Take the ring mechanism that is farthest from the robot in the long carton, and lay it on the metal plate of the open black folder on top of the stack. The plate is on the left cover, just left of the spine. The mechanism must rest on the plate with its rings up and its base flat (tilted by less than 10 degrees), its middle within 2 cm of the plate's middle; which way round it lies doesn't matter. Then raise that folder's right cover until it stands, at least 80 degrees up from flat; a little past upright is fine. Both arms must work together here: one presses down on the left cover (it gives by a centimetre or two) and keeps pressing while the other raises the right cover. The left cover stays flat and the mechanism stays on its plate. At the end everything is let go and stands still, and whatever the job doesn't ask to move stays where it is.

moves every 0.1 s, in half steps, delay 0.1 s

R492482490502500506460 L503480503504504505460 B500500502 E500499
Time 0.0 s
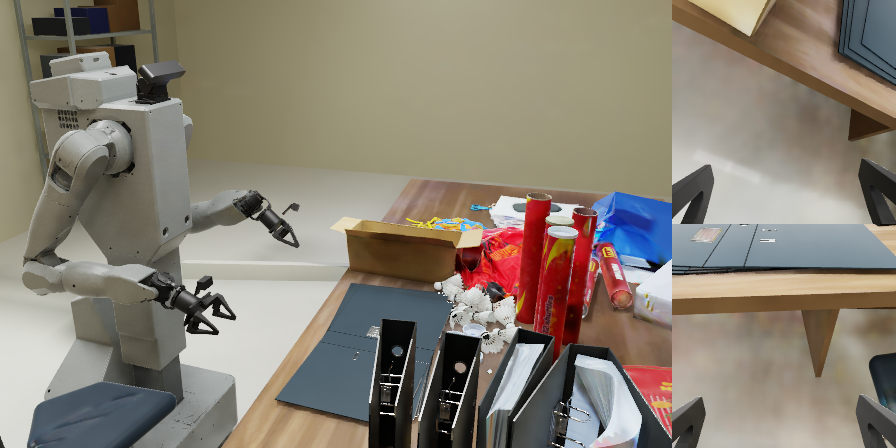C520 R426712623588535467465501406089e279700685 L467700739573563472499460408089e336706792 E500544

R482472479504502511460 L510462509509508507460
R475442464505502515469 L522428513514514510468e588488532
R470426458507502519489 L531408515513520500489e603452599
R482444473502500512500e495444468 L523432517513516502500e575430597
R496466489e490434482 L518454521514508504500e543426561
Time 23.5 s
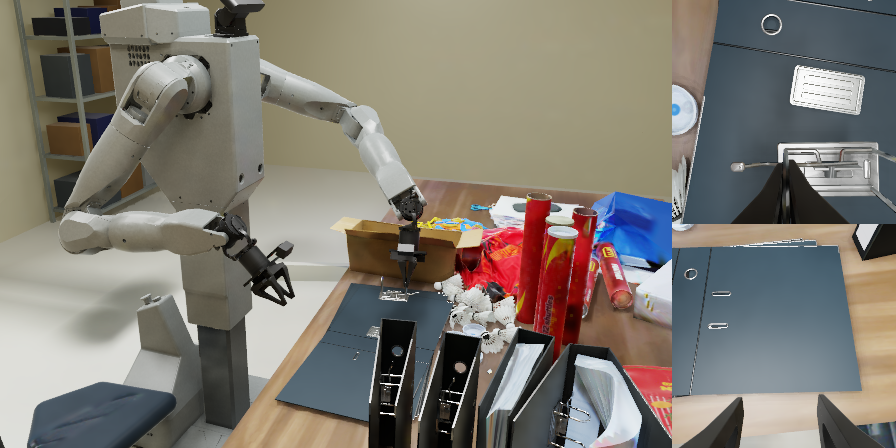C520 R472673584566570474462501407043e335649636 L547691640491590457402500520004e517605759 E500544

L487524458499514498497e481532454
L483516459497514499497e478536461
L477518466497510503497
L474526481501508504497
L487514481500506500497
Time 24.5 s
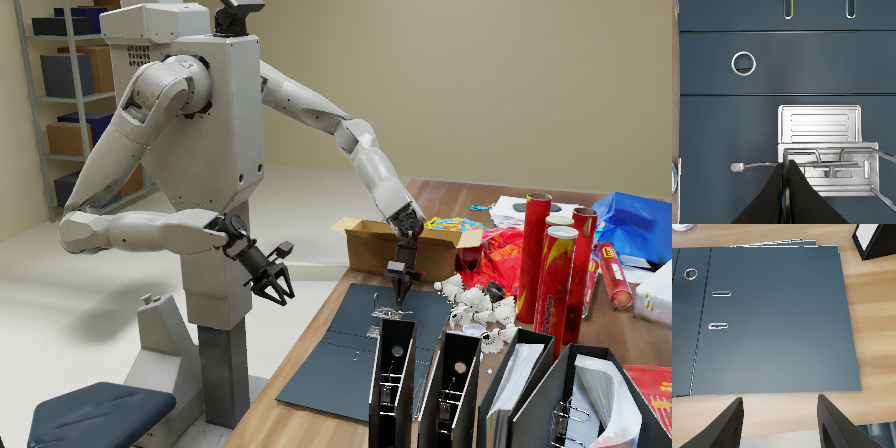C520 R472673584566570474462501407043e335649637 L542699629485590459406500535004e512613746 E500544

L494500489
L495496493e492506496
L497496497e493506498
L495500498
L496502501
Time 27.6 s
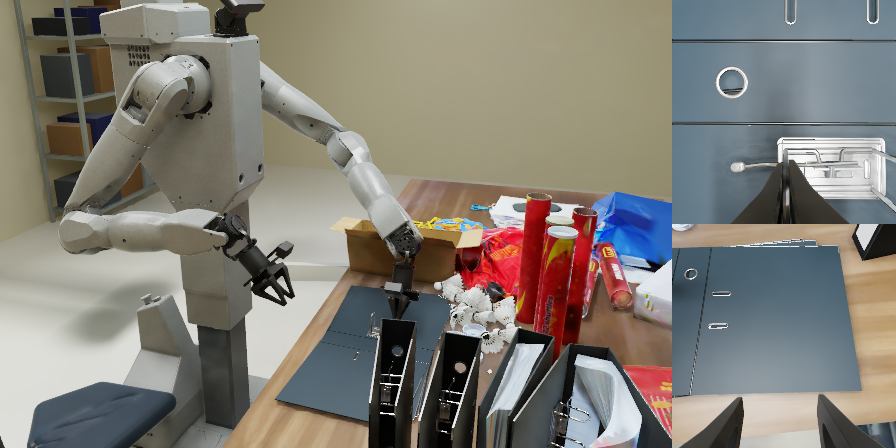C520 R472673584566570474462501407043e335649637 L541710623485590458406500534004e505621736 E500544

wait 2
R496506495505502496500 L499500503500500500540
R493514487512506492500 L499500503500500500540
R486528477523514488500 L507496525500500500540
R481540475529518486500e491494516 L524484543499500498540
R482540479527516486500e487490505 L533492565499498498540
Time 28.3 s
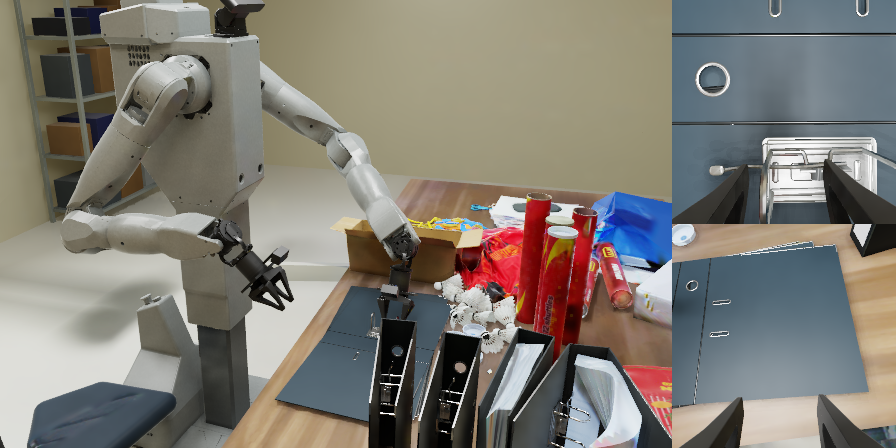C520 R471675581571567477457514411043e335650639 L538712625483590459406499535052e505622738 E500544

R482534479522512490500 L540506577499496498531
R485526476520512491500 L535512575499498498514
R486528479523514488500e496496508 L524522568
R486532479527516486500e494494502 L516528564
R487524481518510491500 L509520543
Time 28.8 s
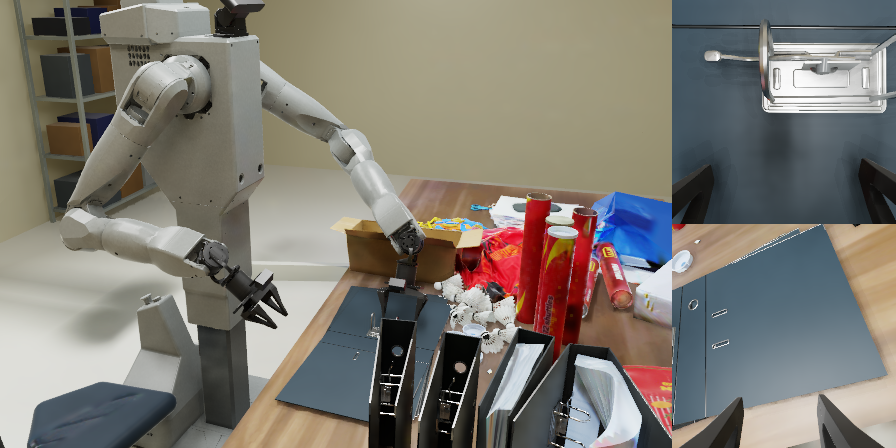C520 R468683576576563482450537422043e334649642 L545716641484590458406499534089e507622750 E500544

R482528474518512491500 L506516528
R484532474526514484500 L504512518
R482542473532518482500e506502511 L502516516
R483542470530520483500e505500502 L498522520
R484536467528518484500 L496522518
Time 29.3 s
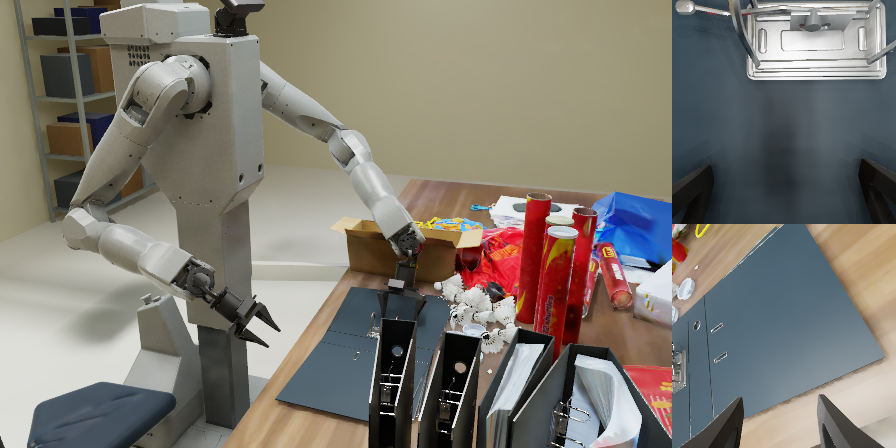C520 R464692570581557486447559439043e335650644 L545719645484589456406500535089e506623754 E500544

R482536466530518483500 L496520518
R484538467532518482500 L498518520
R487538475532518482500e518506502 L498518520
R487540475531518485500e515504495 L498520520e489510504
R485538469530518483500 L498520518e489510504
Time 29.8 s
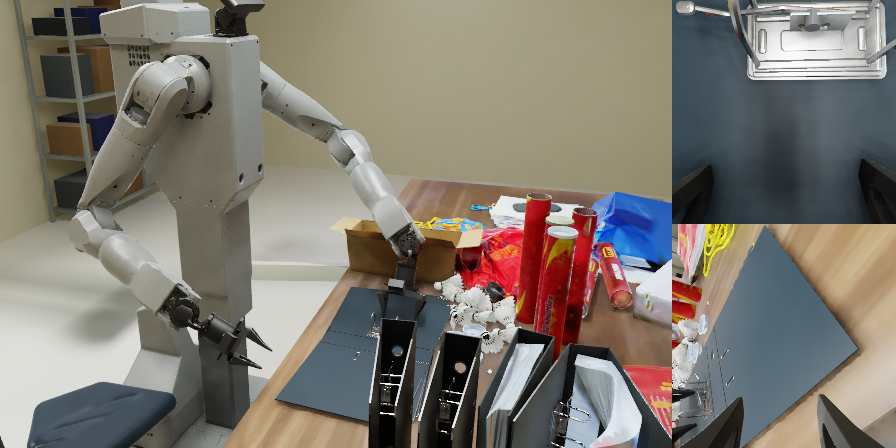C520 R460701562586548487450580465043e340653646 L545719645484588456406500535089e506623754 E500544

R497538473530518483500 L497520520506498500500
R510538481530518483500 L497518520506498500500
R524538496530516483500e535512496 L497518520506498500500
R525534500526514484500e529508492 L498518520506498500500
R514524493518510490500 L497520520506498500500
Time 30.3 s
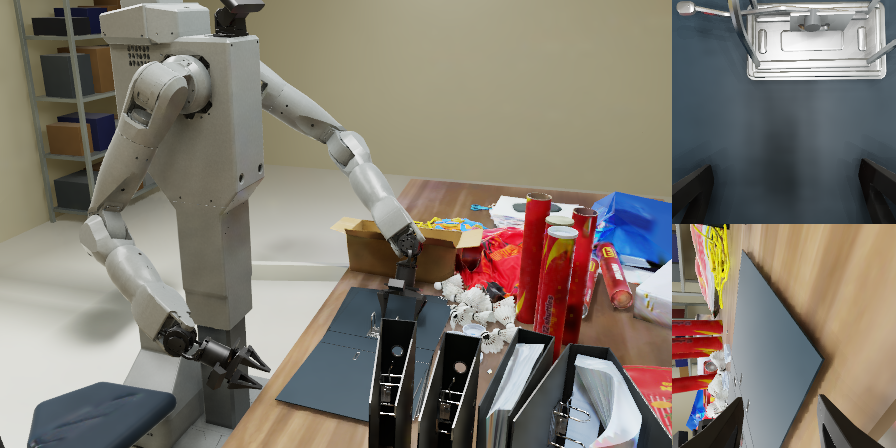C520 R461711558591539485460591495043e346656646 L545719645484588455406500535089e505624755 E500544

R506518487510508492500 L498518520506498500500
R511512494506504494500 L497518520506498500500
R510514499507502495500e501496485 L498518520506498500500
R507512502507502495500e496494482 L498518520506498500500
R501508497 L498518520506498500500
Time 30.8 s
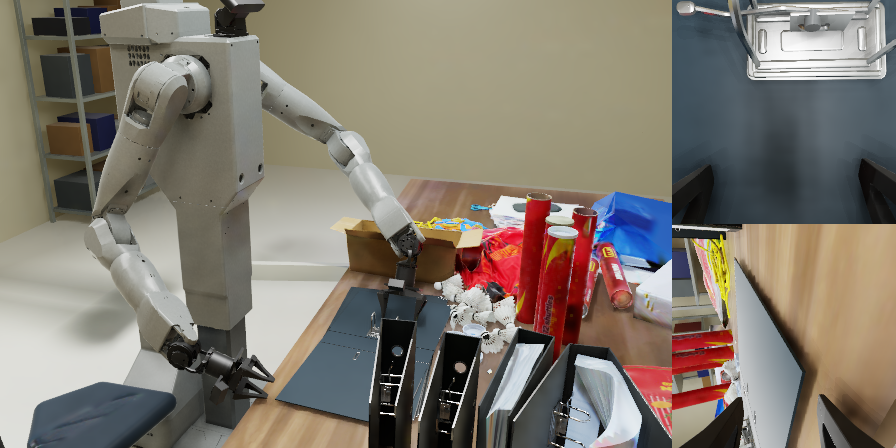C520 R463717557592536484465593505043e350657645 L545719645484588455406500535089e505624755 E500544

R499506490 L498518520506498500500
R501508496 L498520520506498500500
R501510497 L498518520506498500500
R503506497e496494489 L498518520506498500500
R501506497e494494489 L498518518506498498500
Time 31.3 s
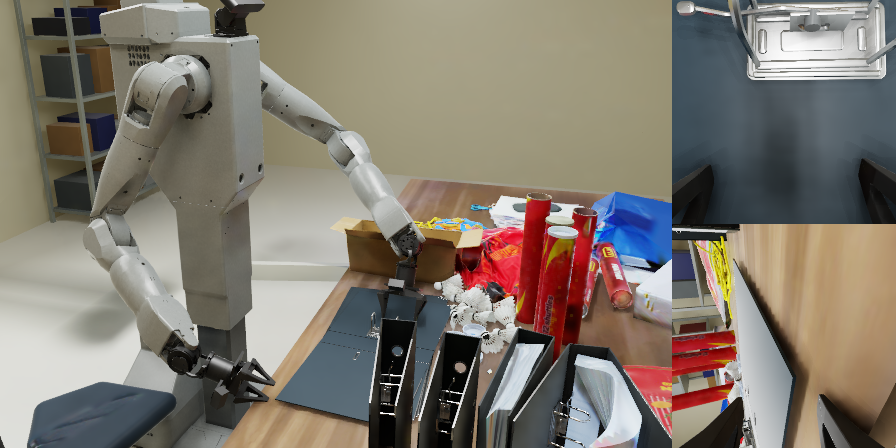C520 R463718556593534484467594506043e350657643 L545719645484588455406500535089e505624754 E500544

R497506499 L498520520506498498500
R496504499 L498520520506498500500
R496504501 L498520520506498500500
R496504501 L497518520506498500500
L497520520506498500500
L498518520506498500500
L496518518506498500500
L497520520506498500500
L497520520506498500500
L498518520506498500500
L498518518506498500500
R500494500 L498518520506498500500
R500488500 L496518518506498498500
R501490502 L498520520506498498500
R501490504 L498520520506498500500
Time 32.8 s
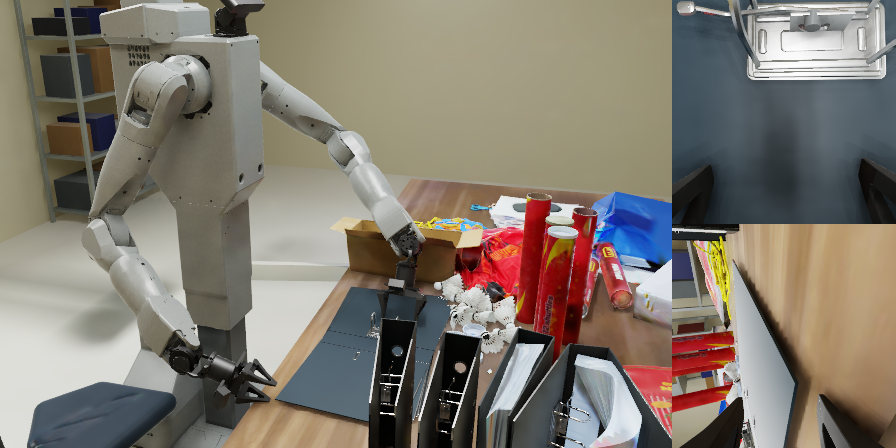C520 R464718556592535484466594505043e349656641 L545719645484588455406500535089e505624754 E500544

R501490504 L497518520506498500500
R501490504 L497518520506498500500
R501490502 L498518520506498500500
R501490502 L498518520506498500500
R503490501 L497520520506498500500
R503490501 L498520520506498500500
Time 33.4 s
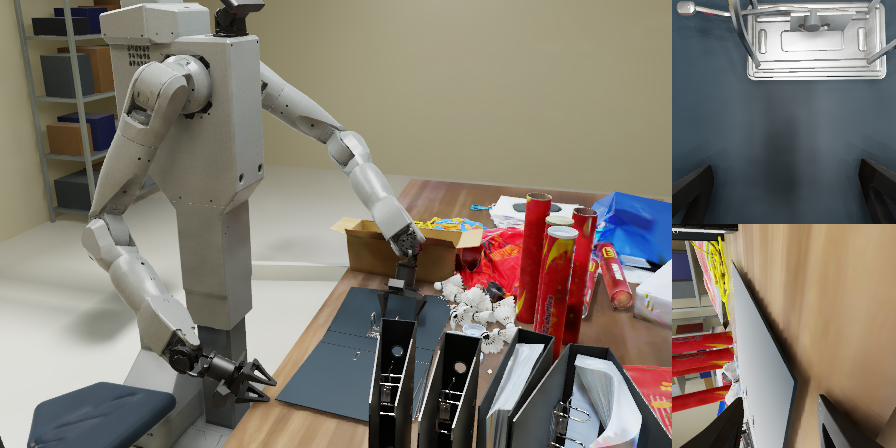C520 R464718556592535484465594505043e349656641 L545719645484588455406500535089e505624754 E500544

R503492501 L498518520506498500500
R502494499 L498518520506498500500
R502494499 L497520520506498500500
R502494499 L497520520506498500500
R502494499 L498518520506498500500
R502496499 L497518520506498500500
L497520520506498500500
L497520520506498500500
R502496499 L497518520506498500500
R502496499 L497518520506498500500
L498520520506498500500
L497520520506498500500
L497518520506498500500
L497518520506498500500
L497520520506498500500
R500494500 L498518520506498500500
R500492500 L497518520506498500500
R509494497 L497520520506498500500
R519494493 L497520520506498500500
R526496489 L497518520506498500500
R535492485 L497518520506498500500
R526484491494500500500e505496483 L498520520506498500500
R513472495489502500500e488492491 L498518520506498500500
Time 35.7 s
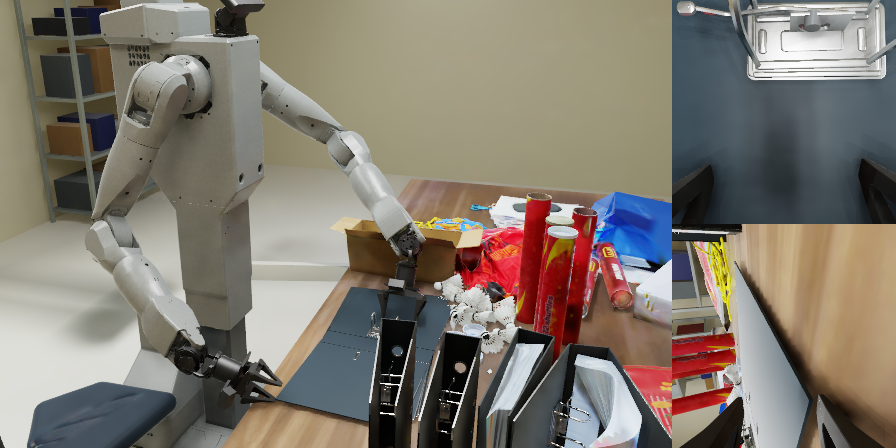C520 R468717555592535483465594505043e351657640 L545719645484588455406500535089e505624754 E500544

R502458499482500498500 L498518520506498500500
R501444504479500495500 L497520520506498500500
R504432511473498488500 L498518520506498498500
R507424514469496483500 L497518520506498500500
R510422522467494480500 L497520520506498500500
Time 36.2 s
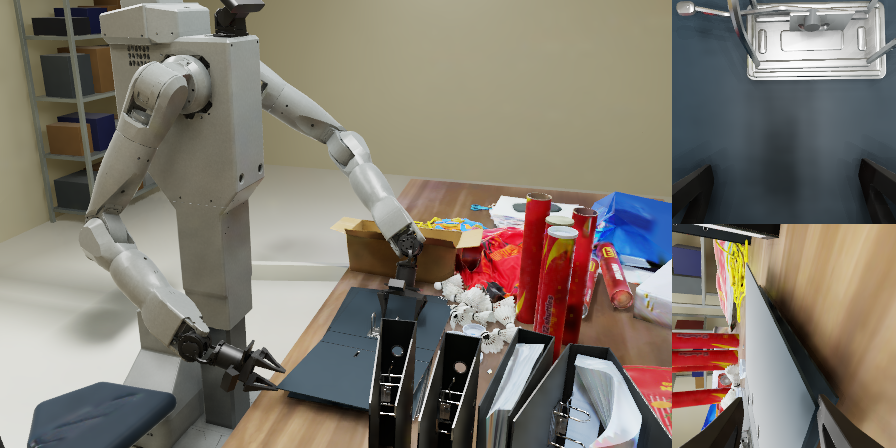C520 R469708555593529478468594488043e347655640 L545719645484588455406501535089e505624754 E500544

R511426524467494480500 L497518520506498500500
R511426532467492480500 L497518520506498500500
R513426538466490482500 L497518520506498500500
R517422543464492487500e483490517 L497520520506498500500
R519420546463492492500e481490519 L497518520506498500500
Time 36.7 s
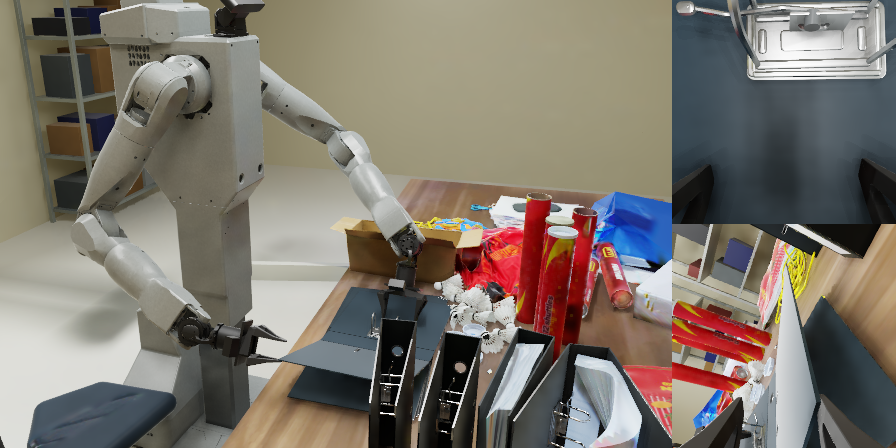C520 R471692561597509478482590460043e341653643 L545719645484588455406501535089e505624754 E500544

R521416554463496496500 L497518520506498500500
R522420562462498501500 L497518520506498500500
R523424566463498503500 L497520520506498500500
R522430569463498504500 L497518520506498500500
R523438572463498504500 L497518520506498500500
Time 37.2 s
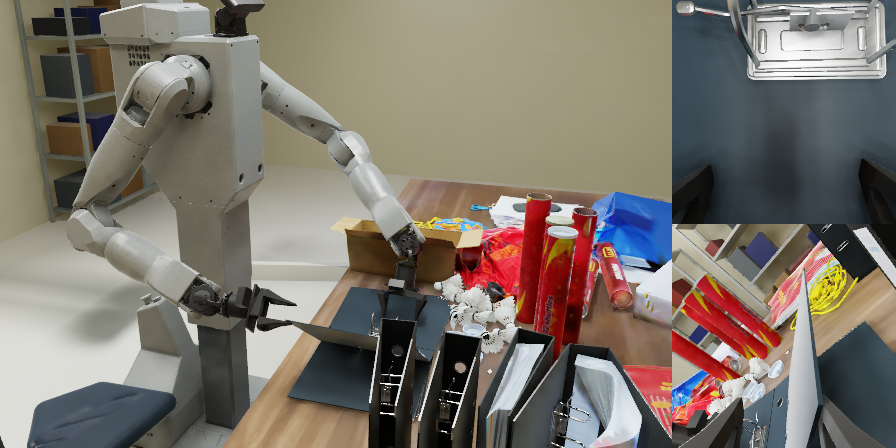C520 R476674574597503478482571432043e336651647 L545719645484588455406501535089e505624754 E500544

R525440578463498503500 L497518520506498500500
R525448576465498504500 L497518520506498500500
R522456573467498503500 L497518520506498500500
R515468554477498502500 L497518520506498500500
R517474553479498501500 L495520521506498500500
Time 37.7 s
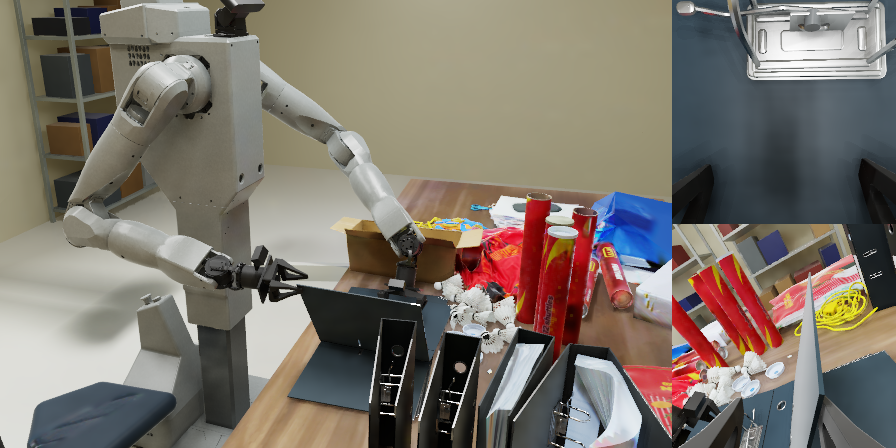C520 R482663590597501478480546413044e332649651 L545719645484588455406501535089e505624754 E500544

R521474558473500503500 L497518520506498500500
R521474558477498502500 L497518520506498500500
R519478561477496502500 L497518520506498500500
R519484559472498504500 L497518520506498500500
R517484555477498502500e505500520 L497518520506498500500
